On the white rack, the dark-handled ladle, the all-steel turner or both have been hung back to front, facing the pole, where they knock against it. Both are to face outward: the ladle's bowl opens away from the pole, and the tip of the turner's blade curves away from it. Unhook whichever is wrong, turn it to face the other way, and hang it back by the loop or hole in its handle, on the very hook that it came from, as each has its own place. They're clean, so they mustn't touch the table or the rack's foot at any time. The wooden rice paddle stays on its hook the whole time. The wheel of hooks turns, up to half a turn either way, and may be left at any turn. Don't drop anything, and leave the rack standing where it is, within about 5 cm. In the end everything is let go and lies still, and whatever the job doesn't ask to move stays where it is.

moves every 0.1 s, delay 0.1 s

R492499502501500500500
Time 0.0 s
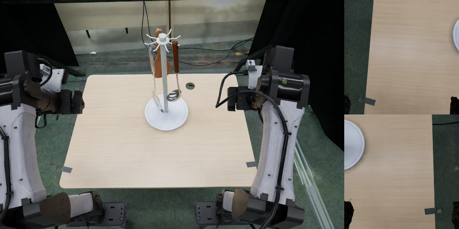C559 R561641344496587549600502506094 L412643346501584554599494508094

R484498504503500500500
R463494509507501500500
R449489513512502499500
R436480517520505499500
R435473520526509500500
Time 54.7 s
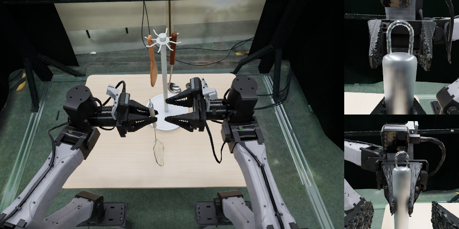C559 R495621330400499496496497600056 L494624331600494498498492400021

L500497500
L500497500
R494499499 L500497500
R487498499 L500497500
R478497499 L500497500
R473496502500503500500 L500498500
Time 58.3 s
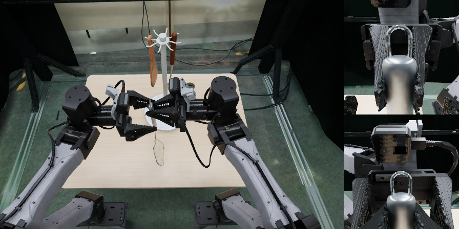C559 R483621329400499496496497600021 L494623331600493498498495400087

R501501507500504500490 L469500512498490500500
R501500514500507500490 L457499521498482500500
R502500532500519500490 L443499528497472500500
R503501549500531500490 L437502532495466500500
R504501561500543500490 L431505531492462499500
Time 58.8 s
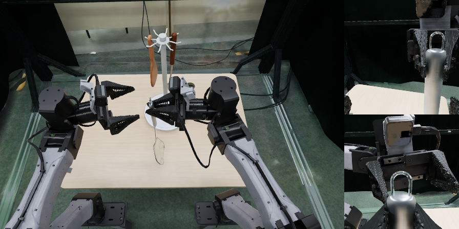C559 R483621332400499503503497600021 L475619341596492526526501403093

R506501566500551500490 L427508530491460498500
R507501563500555500490 L422509524491458497500
R512501560501559500490 L419509518492457496500
R518499556501562499490 L423510508493459496500
R523498554502564499490 L427511502493461495500
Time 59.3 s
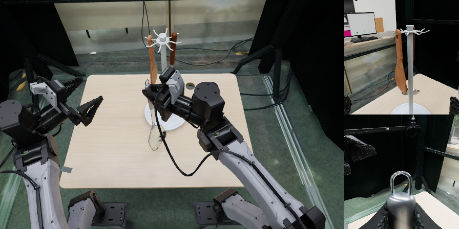C559 R483622348415502553553497585021 L438616350566491575575500434093

R527497552502566500490 L446513499493471495500
R530490547504567501490 L461515499493479494500
R533482539507567502490 L479516500494489494500
R535474531509566504490 L489516501494495495500
R535472523510558506490 L496515501495498495500
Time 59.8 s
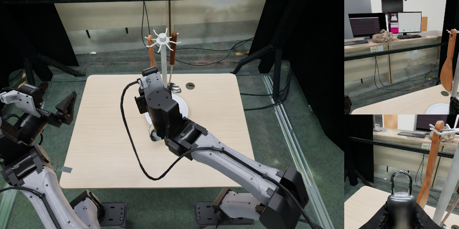C559 R484628361468509594594489533021 L418615348538491592593500462093

R534475517509550506490 L498515501495499495500
R531481515507535506490 L498515501495499495500
R526485517505523505490 L498515501495499495500
R519489513504513504490 L498515501495500495500
R514491511504509503490 L499512501496500496500
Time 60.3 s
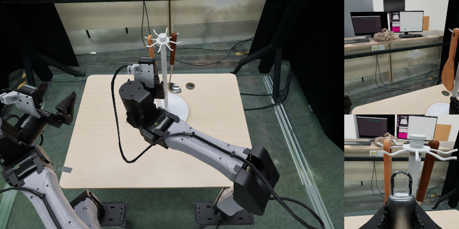C559 R490623367512502599599489489021 L417617348536492593593497463093

R508493506503506503490 L499507500497500497500
R504494504503504502490 L500503500
R503495503502504502490
R503495503502504502490
R504495503502504502490
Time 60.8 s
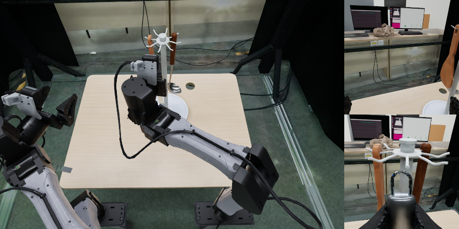C559 R492623368515501599598491485021 L417620349536494593593493464093

R503496503502503501490
R503497502
R502497501
hold
hold
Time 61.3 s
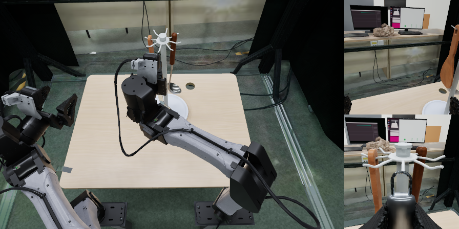C559 R493622369518500598598493482021 L417620349536494593593493464093

hold
hold
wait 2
R500502502
R501502504499501500490
R502502508499502500490
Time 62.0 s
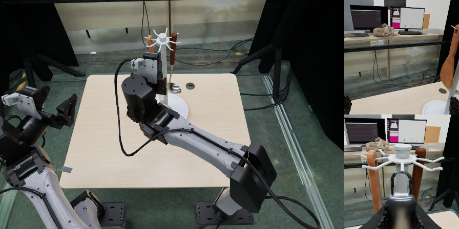C559 R493621369518499598598493482021 L417620349536494593593493464093

R502503509
R501504507
R501504506499501499490
R500503507499501499490
R500503506
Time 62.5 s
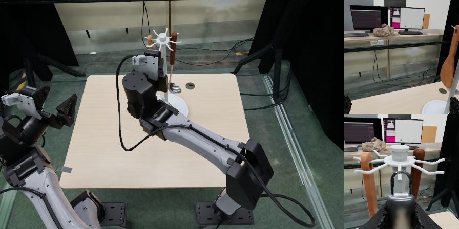C559 R494622372521499598597492479021 L417620349536494593593493464093

R501502505499501500490
R500502504
R500501505
R500503505499501500490
R500504504
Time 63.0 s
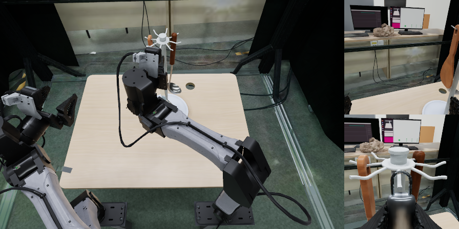C559 R495621374523499597597493477021 L417620349536494593593493464093

R499504502
R499504500
R499503500
R500503500
R499503500
R499503500
R500503500
R500502500
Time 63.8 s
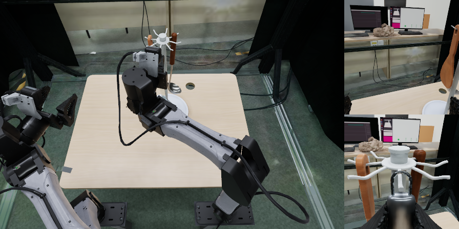C559 R495622375524500597597492476021 L417620349536494593593493464093

hold
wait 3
R500501502
R501502504
R501504506
R501506507
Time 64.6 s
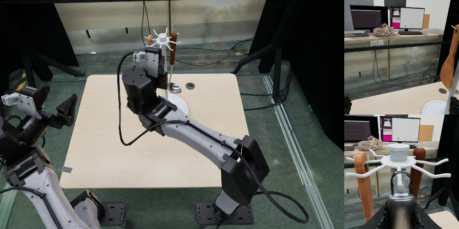C559 R495623375524500597597492476021 L417620349536494593593493464093

R500505506
R499505506
R498506505
R498505505
R498504504
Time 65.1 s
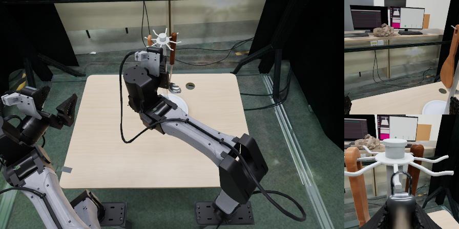C559 R496624377526501597596491474021 L417620349536494593593493464093

R497503502
R497502502502498501490
R497502502502498501490
R497503502
R497504501
R498506501
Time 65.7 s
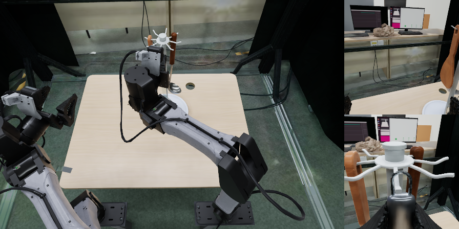C559 R496624377526500597596493474021 L417620349536494593593493464093

R498505501
R499503500
hold
hold
hold
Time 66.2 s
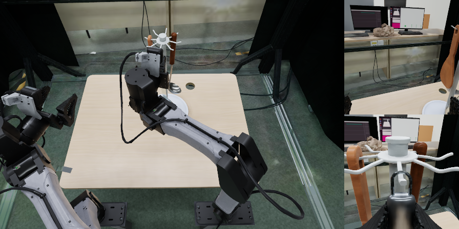C559 R496625378524500597597493476021 L417620349536494593593493464093

hold
hold
hold
R500500500500500500540
R500500499500500500540
R500500499499500500540
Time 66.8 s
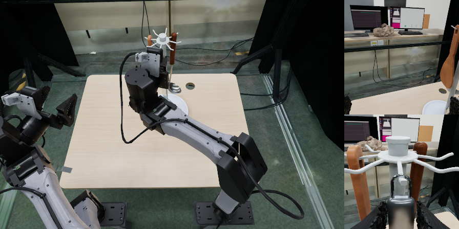C559 R496625378524499597597493476044 L417620349536494593593493464093

R500501499499500499535
R499502492499500499529
R497502485499500499513
R499501468499497499500
R501497452500494500500
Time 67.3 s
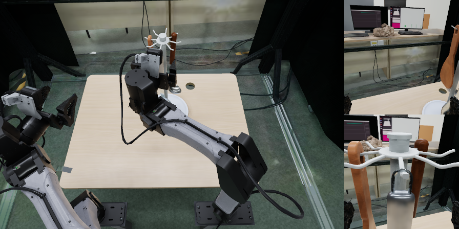C559 R495627377523500597597491477093 L417620349536494593593493464093

R528490445501484502500
R554485448501476503500
R572486457501472503500
R572489465501470502500
R561502471498470499500
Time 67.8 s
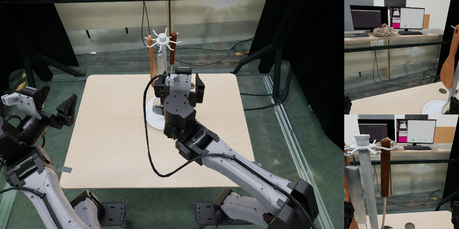C559 R516622359503497600600496496093 L417620349536494593593493464093

R550515476495469495500
R545521479492470494500
R541522478491469496500
R535519478492468498500
R534516477493468500500
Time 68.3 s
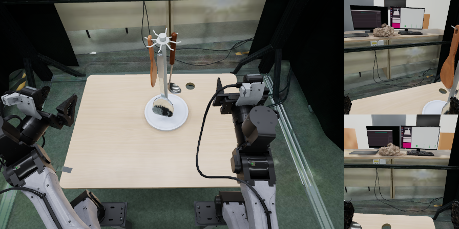C559 R552620352491495599599494509093 L417620349536494593593493464093

R522511479496471501500
R509506483497473502500
R488499488500476501500
R476492491503480499500
R479489493504487498500
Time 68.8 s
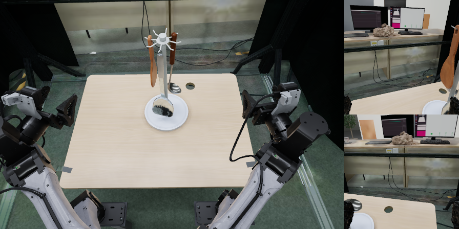C559 R567627348473502596596500527093 L417620349536494593593493464093

R486489495504493497500
R491491496502496498500
R493493497502497499500
R495493497
R497494498
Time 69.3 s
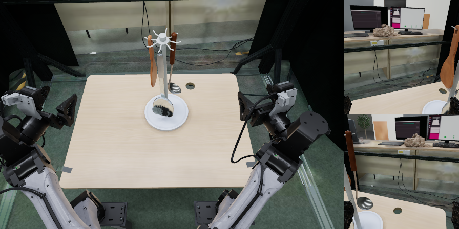C559 R563625348465500594594498535093 L417619349536494593593493464093

R499495499
R500497500
R500497500
R501497500
R501497500
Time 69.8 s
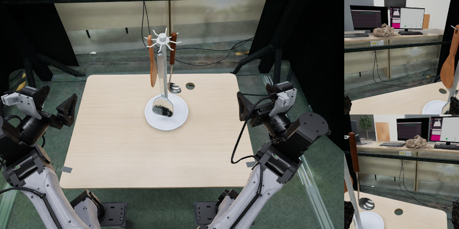C559 R562624347464500593593497536093 L417619349536494593593493464093

R501498500
hold
hold
hold
hold
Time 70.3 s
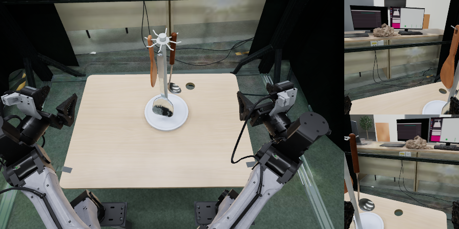C559 R562624347464499593593497536093 L417619349536494593593493464093

hold
hold
hold
hold
hold
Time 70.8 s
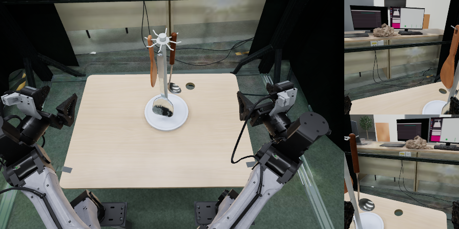C559 R562624347464499593593497536093 L417619349536494593593493464093

hold
hold
hold
hold
hold
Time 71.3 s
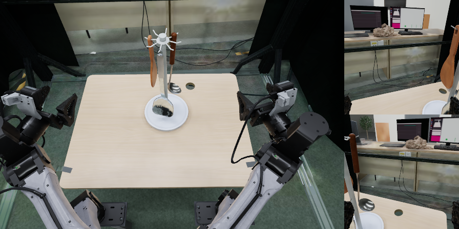C559 R562624347464499593593497536093 L417619349536494593593493464093

done
